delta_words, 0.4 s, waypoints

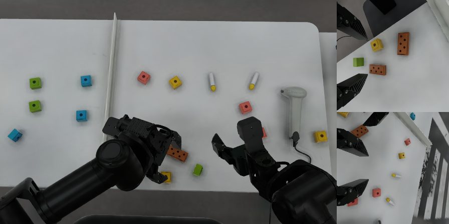R 170 1043 274, -22 74 63, 94 0 33, 61. L 10 1096 198, 30 94 -13, 41 -1 91, 87. Camera 1155, 0 95 31, 100 0 0

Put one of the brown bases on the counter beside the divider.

R right 0 close 1 L left 99 up 6 away 5 tipaway 8 cw 4 tipleft 17 open 1
